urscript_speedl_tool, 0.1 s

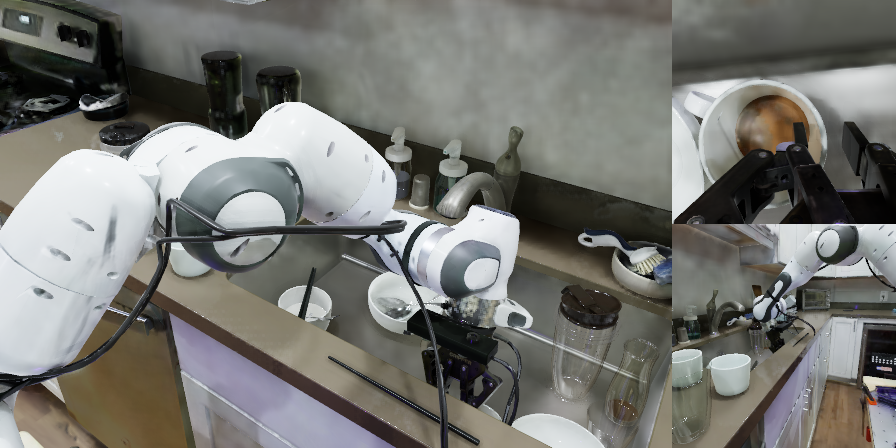R 190 744 601, -15 93 -32, -76 10 64, 32. Camera 623, 0 53 85, 100 0 0

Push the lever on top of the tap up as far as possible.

speedl(in_tool([0.001, 0.002, 0.012, 0.00, 0.00, 0.00]), a=5)
rq_move(162)
